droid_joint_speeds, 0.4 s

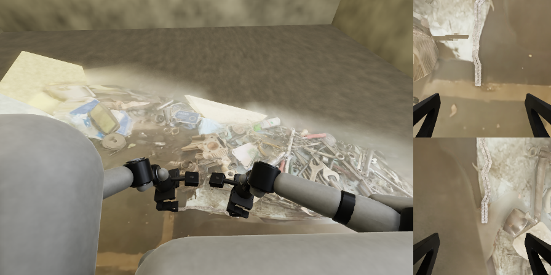R joints -14 34 -57 -114 -16 67 -39, 390 -39 122, 8 21 -97, 95 -30 1, 88. L joints -23 54 -55 -106 -12 31 -47, 413 164 119, 2 -25 -97, -100 -4 -1, 89. Torso joints 36. Base. Camera 61 59 765, 70 -1 -71, -2 -100 -1

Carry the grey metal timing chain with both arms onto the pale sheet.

[0.00, 0.01, 0.00, 0.00, 0.00, 0.01, 0.00, 0.00, 0.00, 0.02, 0.00, 0.00, 0.01, 0.00, 0.00, 0.00, 0.000, 0.000, 0.000, 0.000]
